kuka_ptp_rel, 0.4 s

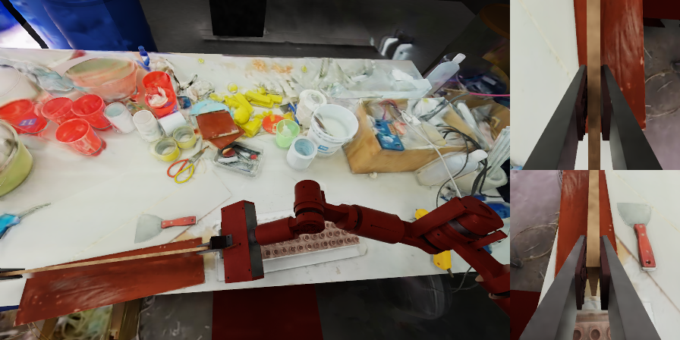R joints -11 111 12 -57 90 51 -24, 310 230 183, -5 75 -66, 100 7 1, 7. L joints -82 -7 55 -91 -103 115 80, 279 655 191, 3 -32 -95, -100 -7 -1, 7. Camera 257 136 739, 45 -9 -89, -6 -100 7

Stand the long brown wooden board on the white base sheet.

R: PTP_REL {A1 0.44, A2 -18.11, A3 0.32, A4 -17.16, A5 4.06, A6 2.07, A7 -0.38}
R: GRIP(0.0)
L: PTP_REL {A1 3.02, A2 8.37, A3 5.42, A4 -16.20, A5 -10.77, A6 -15.68, A7 -17.14}
L: GRIP(0.0)
